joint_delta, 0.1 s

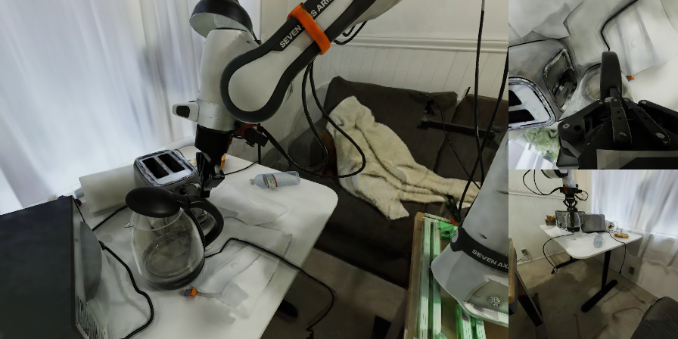R joints -9 13 28 -124 3 147 -43, 570 215 205, 12 19 -97, -86 51 -1, 0. Camera 223 560 552, 45 -73 -51, -85 -52 0

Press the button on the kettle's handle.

R483460507488531469476501
